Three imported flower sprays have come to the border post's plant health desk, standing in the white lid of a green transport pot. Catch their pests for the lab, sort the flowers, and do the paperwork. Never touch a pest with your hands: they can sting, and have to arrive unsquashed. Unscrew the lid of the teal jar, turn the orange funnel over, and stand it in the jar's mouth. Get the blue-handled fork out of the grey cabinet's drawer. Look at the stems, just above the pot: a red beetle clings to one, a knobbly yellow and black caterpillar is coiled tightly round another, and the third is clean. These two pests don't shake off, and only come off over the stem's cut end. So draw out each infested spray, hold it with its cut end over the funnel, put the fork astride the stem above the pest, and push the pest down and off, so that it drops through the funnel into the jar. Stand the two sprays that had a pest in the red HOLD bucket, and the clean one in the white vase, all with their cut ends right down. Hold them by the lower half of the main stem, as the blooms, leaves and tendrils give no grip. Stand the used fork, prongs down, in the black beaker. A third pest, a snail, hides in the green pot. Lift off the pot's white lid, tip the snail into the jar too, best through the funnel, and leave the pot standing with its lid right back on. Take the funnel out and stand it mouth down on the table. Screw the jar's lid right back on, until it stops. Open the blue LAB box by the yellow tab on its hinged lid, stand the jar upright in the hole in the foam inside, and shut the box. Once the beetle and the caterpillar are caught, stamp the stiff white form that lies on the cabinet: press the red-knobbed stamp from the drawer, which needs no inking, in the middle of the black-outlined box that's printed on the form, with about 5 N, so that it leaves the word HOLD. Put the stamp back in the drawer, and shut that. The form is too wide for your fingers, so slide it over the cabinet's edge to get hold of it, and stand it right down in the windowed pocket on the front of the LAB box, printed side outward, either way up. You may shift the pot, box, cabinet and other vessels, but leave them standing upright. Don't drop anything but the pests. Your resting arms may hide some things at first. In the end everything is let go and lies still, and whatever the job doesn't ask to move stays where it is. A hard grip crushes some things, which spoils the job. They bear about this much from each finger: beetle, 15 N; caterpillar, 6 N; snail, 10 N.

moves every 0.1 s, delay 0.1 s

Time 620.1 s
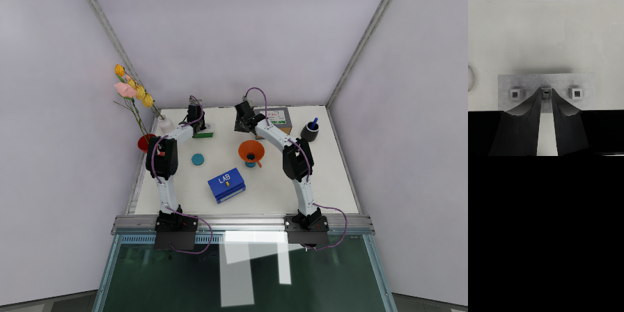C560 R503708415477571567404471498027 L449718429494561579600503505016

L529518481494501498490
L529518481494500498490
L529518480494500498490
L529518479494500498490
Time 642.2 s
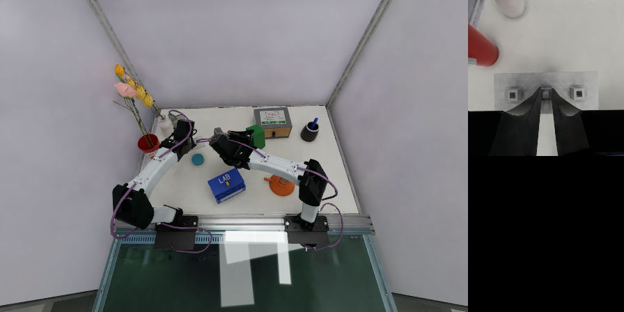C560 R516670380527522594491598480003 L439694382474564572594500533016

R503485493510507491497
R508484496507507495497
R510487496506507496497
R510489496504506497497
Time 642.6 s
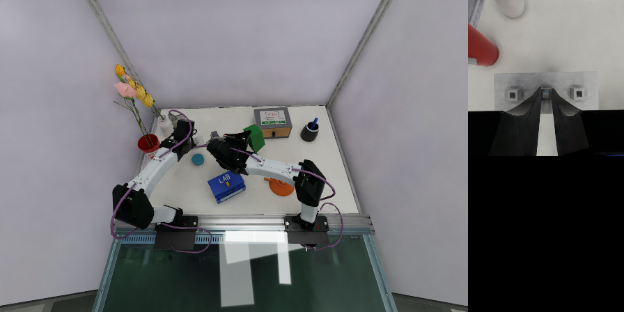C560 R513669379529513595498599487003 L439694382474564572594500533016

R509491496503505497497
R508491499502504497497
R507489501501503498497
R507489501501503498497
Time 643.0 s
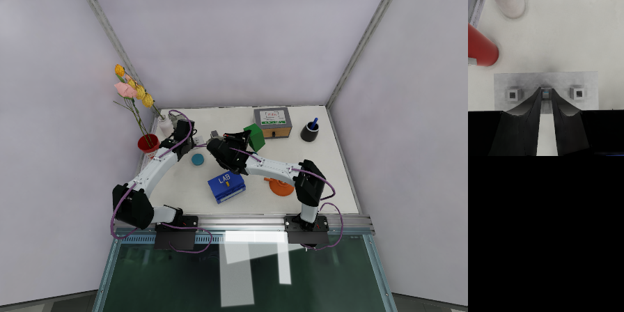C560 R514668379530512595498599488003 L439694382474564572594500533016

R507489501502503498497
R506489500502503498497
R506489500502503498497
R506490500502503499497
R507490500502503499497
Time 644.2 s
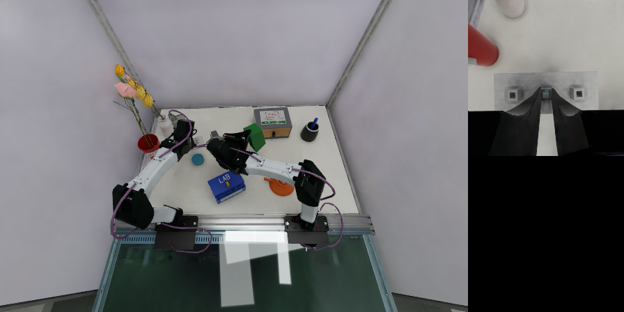C560 R514668379530512595500599487003 L439694382474564572594500533016

R505492499502503500497
R505492500502503500497
R505493500
R504493500
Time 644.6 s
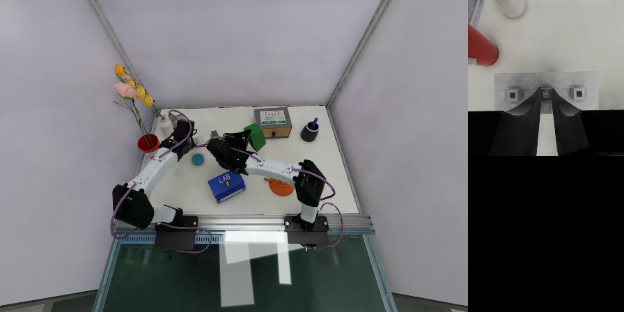C560 R514667379530512595501599488003 L439694382474564572594500533016

R504493500
R504493500
R504493500
R504493500
R504494500
R504493500
R504494500
R503495500
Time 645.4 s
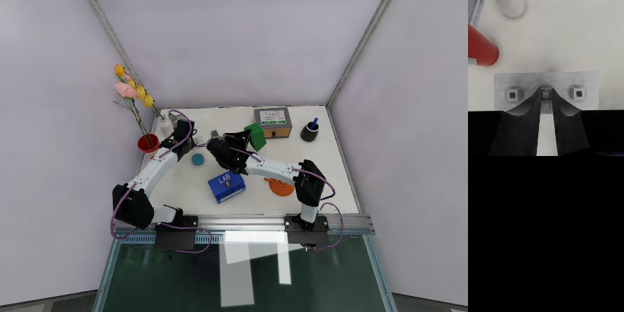C560 R514667378531511594501599488003 L439694382474564572594500533016

R503495500
R503495500
R503495500
R503495500
R503496500
R503497500
R502498500
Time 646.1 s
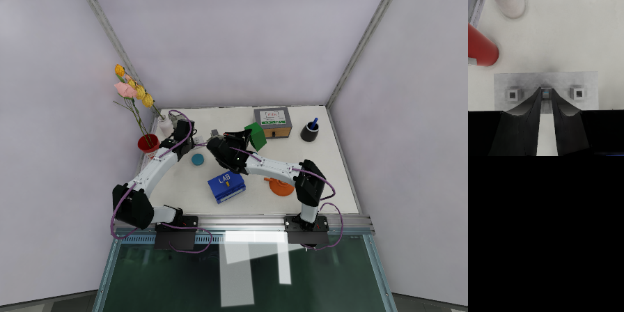C560 R514666379532510594500599489003 L439694382474564572594500533016

hold
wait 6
R496503508497491505497
R491507516494483510497
R479516524490471515497
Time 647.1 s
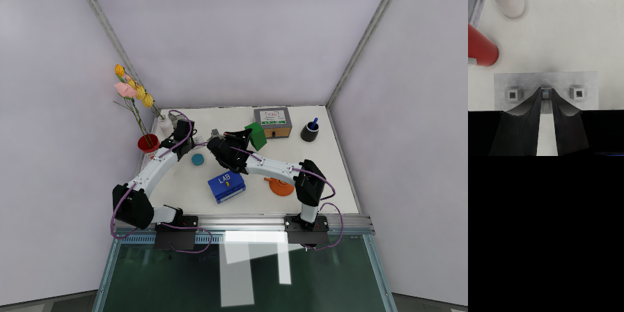C560 R515666379531511594499599489003 L439694382474564572594500533016

R469524527487462517497
R457531527487455518497
R447536525488452519497
R440546521487451519497
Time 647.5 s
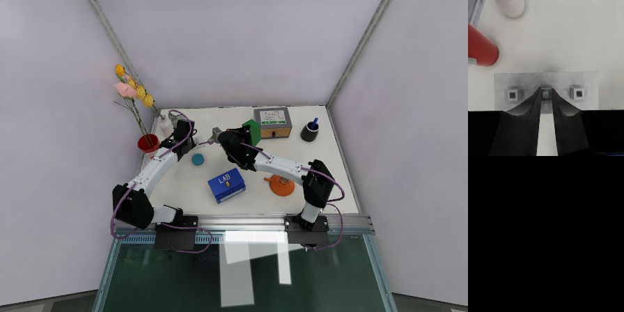C560 R512671388505524597490597477003 L439694382474564572594500533016

R436551518486450519497
R445544507488452519497 L511512490490500498490
R453537498490454520497 L522525480480501495490
R462536492492463515497 L532537481467500489490
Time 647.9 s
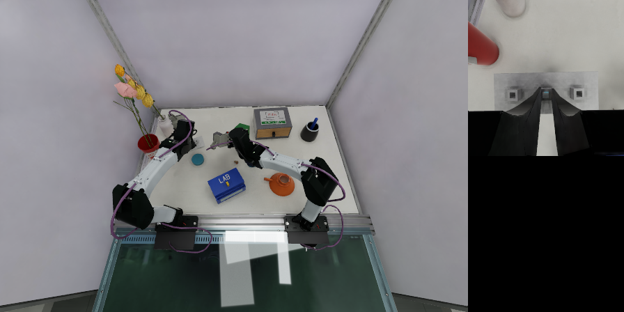C560 R503686394468536587489590458003 L439696380474566570594501534016

R468531489495471512497 L539541487459499483490
R470517490499479511497 L544541495455497479490
R473513492502484511497 L548543494453496477490
R477514494502488509497 L554540483453496478490
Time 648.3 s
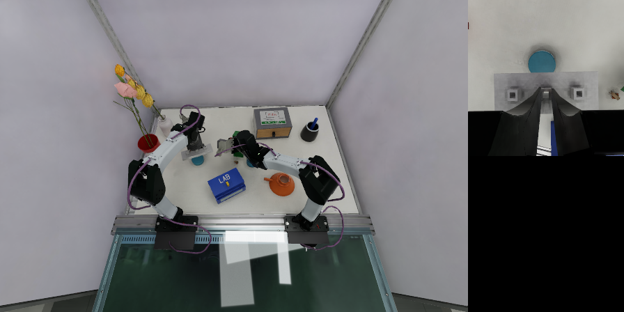C560 R500697393451541576493586449003 L449709381482589541594503533016

R481518495502490508497 L561535471454497479490
R483515496501491506497 L557518451458498483490
R484509495501492506497 L550502438461499486490
R484502496502492506497 L536486429467500490490
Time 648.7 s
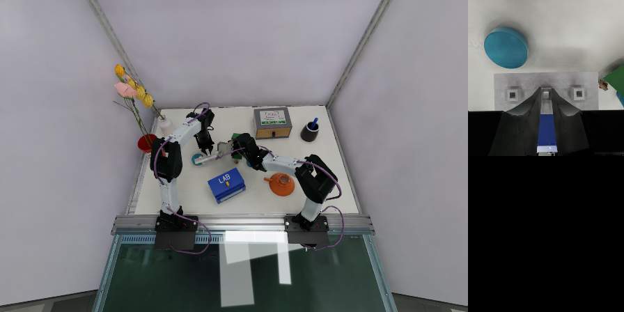C560 R499701393448541575493586449003 L463722379497600504594502535016

R484500496502492507497 L524478428471499493490
R485500496502492507497 L524486456479498496490
R485501495501492506497 L528494480485497497490
R484501496501493505497 L531498494489498498490
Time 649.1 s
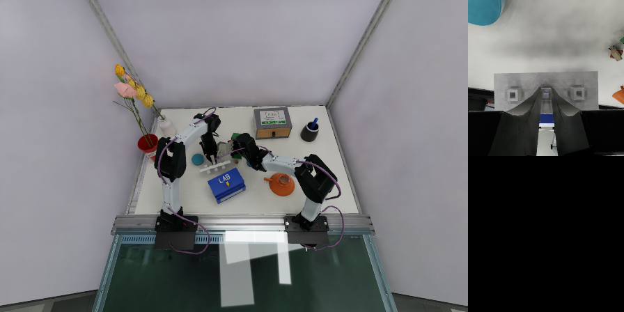C560 R498701393448540575492586450003 L470720365502599483594504533016

R484500498501494505497 L532503499491498498490
R484500498501494505497 L529505493491498499490
R483500497501493505497 L527502489491498500490
R483499497501493505497 L527500491492498500490
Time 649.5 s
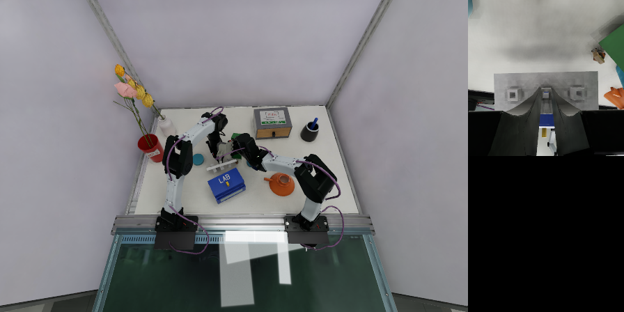C560 R498701393448540575492586449003 L479723368503598482594504533016

R483497497502493506497 L528500492493498499490
R483497497502493506497 L520500490492498499490
R483497497502493506497 L512498487492498500490
R483497497502493506497 L506495486492498500490
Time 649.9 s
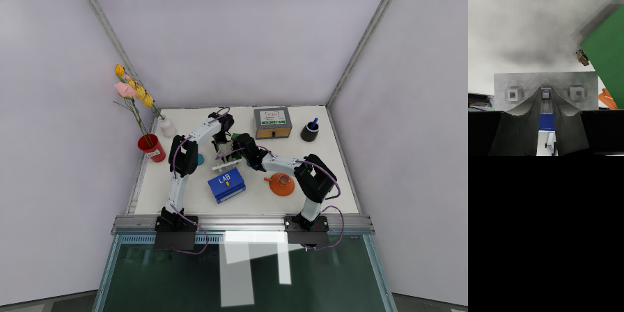C560 R498701393448540575492586449003 L485725370503598482594503533016

R483497497502493506497 L505494487492498500490
R485497498501494505497 L503492492495499498490
R488497498501495505497 L502491497498500497490
R491496498501496504497 L503492496498500497490
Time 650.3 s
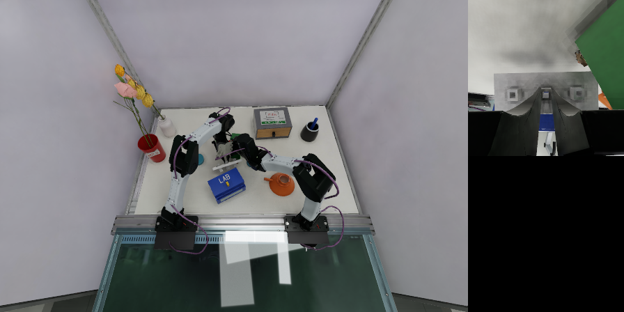C560 R497702393446539574492586449003 L485725370503598482594503534016

R493495499501497503497 L504492495498501497490
R494495499501498503497 L503492494497500497490
R495496499501498503497 L503492493497500497490
R495496499501498503497 L502492492497500498490
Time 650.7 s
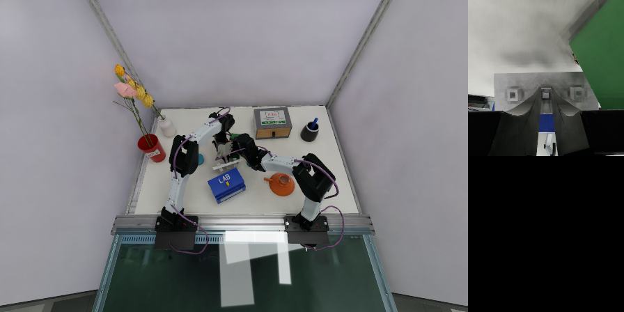C560 R496702393445538574492586449003 L486725370504598483594502534016

R495496499501498503497 L502491491496500498490
R495496499501498503497 L502491491496500498490
R495496499501498503497 L502491490496500498490
R496497499 L502491490496500498490
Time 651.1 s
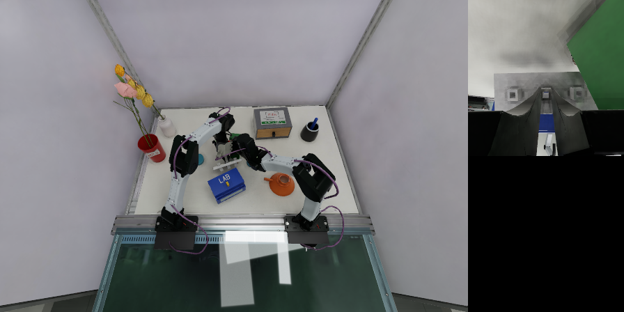C560 R496701393444538574492586450003 L486725371504599484594502534016

R497498499 L502491490496500498490
L502491490496500498490
L501491490496500498490
L501491490496500498490
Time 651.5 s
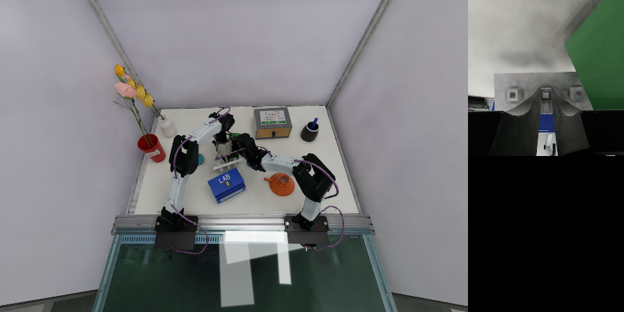C560 R495700393443536573491586450003 L486725371504599483594502534016

L501492491496501498490
L501492492497501499490
L501492493497501499490
L501492493497500499490
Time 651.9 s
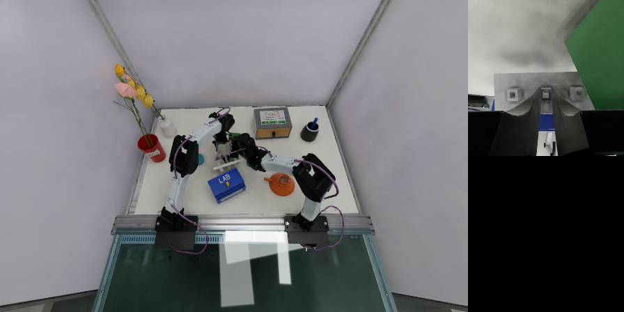C560 R495700393443536573491586450003 L486725370505598482594502534016

R500502499 L501492494
R500502499 L501493494
R500502499 L501493495
R500502499 L502493495
R500502499 L501493495
R501502499 L501493495
R500502499 L502493495
R500502499 L502493495
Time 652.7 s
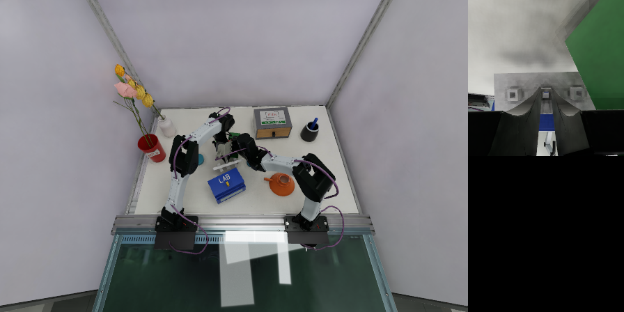C560 R495700393442536573491586451003 L486725370504598482594502534016

R500502499 L502493495
R501502499 L502493495
R501502499 L501493495
R501502499 L501493496
L501494497
L501494498
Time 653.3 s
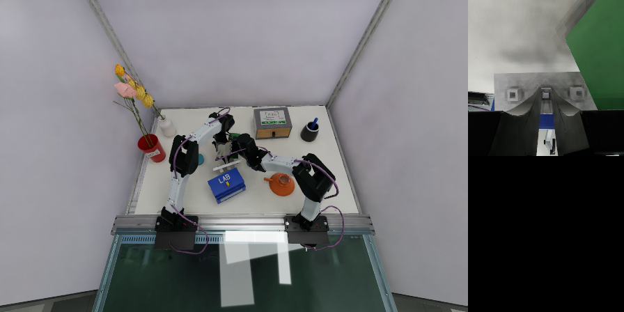C560 R495700393442536573491586450003 L486725369505598480594502534016

L501494499
L501495499
L501495499
L501495499
L501495499
L501495499
L500495499
L500495499
L500495499
L501495500
L501495500
L501495500
L501495500
L501495500
L501495500
L501495500
L501495500
L501495500
L501495501
L501496501
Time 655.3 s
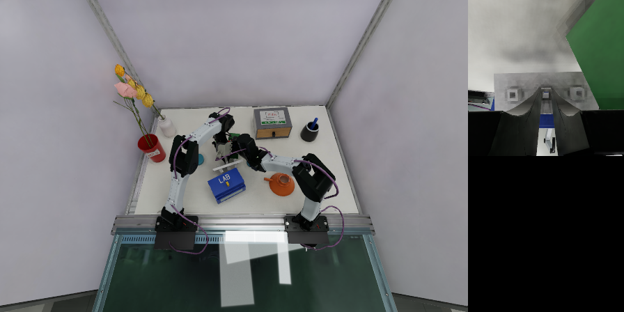C560 R495701393442536573491586450003 L486724368505598479594503534016

L501496501
L500497500
L500497500
L501498500
L501497500
L501498500
R504505500499502497497 L502502498503501501490
R507509500498503496497 L503506495505501503490
R508505502500504497497 L504508492505500503490
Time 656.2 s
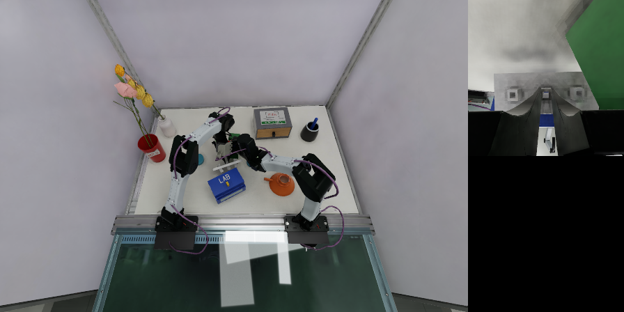C560 R495701393442537573491586450003 L486724368505598479594502534016

R507500504502505499497 L504509490504500504490
R506500505503505499497 L503512494503500503490
R504500505503504500497 L501515498503499503490
R503502504503503500497 L497522499502499504490
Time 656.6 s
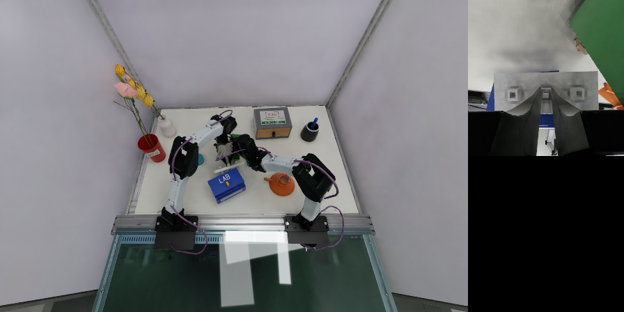C560 R496703393444538574492586449003 L488725365505598480595502532016

R501503504503502500497 L496527499500498505490
R500504504503502501497 L496527500500499504490
R500504505503502501497 L497527500501499504490
R499504505503502501497 L497527499500499504490
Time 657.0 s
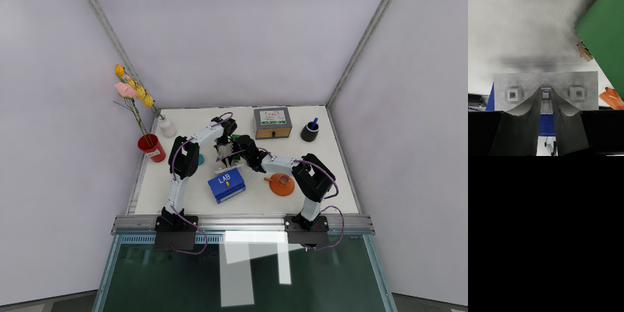C560 R497703392445538574492586449003 L488728364504598481594502533016

R500503505 L496527499500499504490
R500502504 L497525500500499504490
R500501504 L497525499500499504490
R500500504 L496523499499499504490
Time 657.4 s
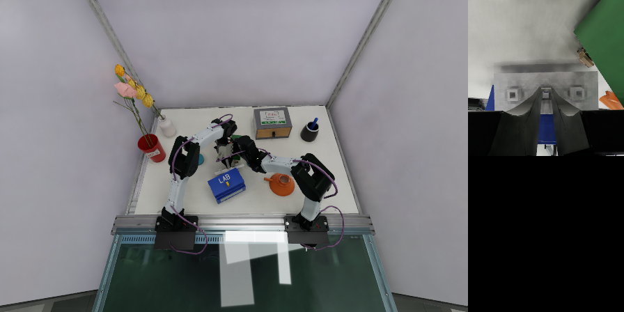C560 R497704393445538574491586450003 L488730365505598482594502533016

R500500505 L496522498499500504490
R500503504501502500497 L496520498498500505490
R499506503501501499497 L496520497498500505490
R499506503 L496513498498500503490
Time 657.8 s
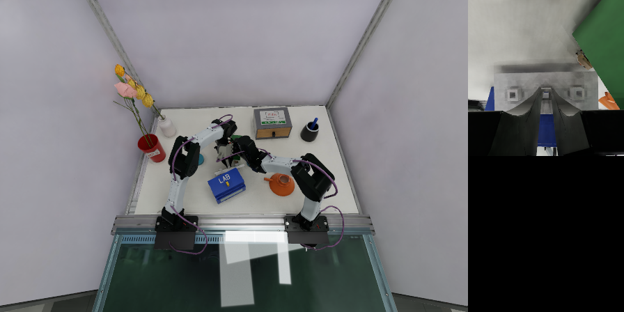C560 R497704393445538574491586450003 L488731365505598482594501533016

R499505503 L497506499497500501490
R500505503 L497506499497500501490
R500505503 L497507499
R500505503 L498507499
R500505503 L498508499
R499505503 L498508499
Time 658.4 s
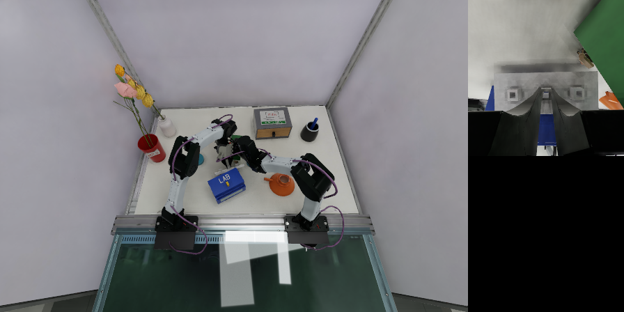C560 R497704393445538574491586450003 L488730365505598482594502533016

R500505503 L498508499
R500505502 L498508499
R500505501 L498508499
R501505501 L498508499
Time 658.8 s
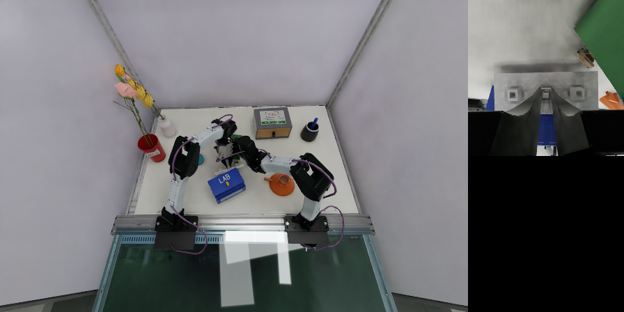C560 R497704393445537575490586451003 L488730365505598482594502533016

R501505501 L499508499
R501505501 L499508499
R501505500 L499508499
R501505501 L499508500
R500505500 L499508500
R500505500 L499508500
R501505500 L499507500
R501505500 L499507500
R501505500 L499506500
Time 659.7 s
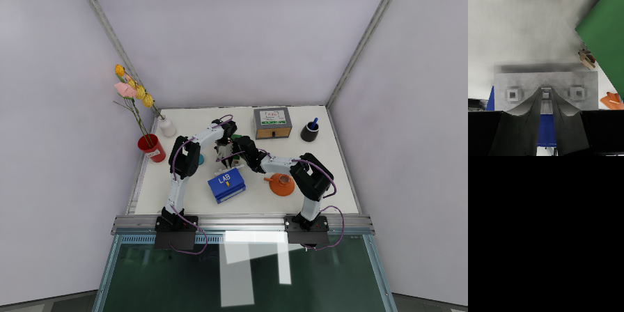C560 R497704393445536575490587451003 L488731364504598481594502533016

R500505500 L499504500
R501505500 L499503500
R501505500 L499503500
R500505500 L496506505500500502490
R500505500 L492508510501500504490
R501505500 L491508512501500503490
R500505500 L490507512501500504490
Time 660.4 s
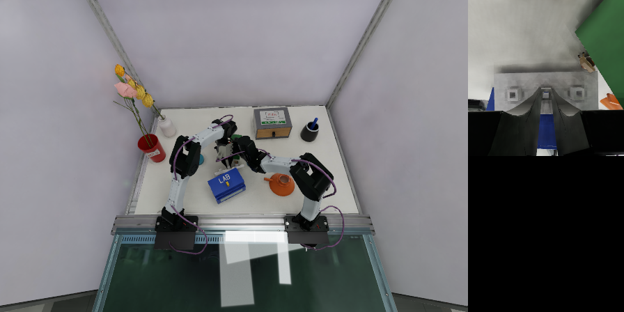C560 R497704393445536575490587451003 L488732365504598481594502533016

R500505500 L491505509501500503490
R500505500 L492503509501500503490
R500506500 L492504508500500503490
R500505500 L492504509500501503490
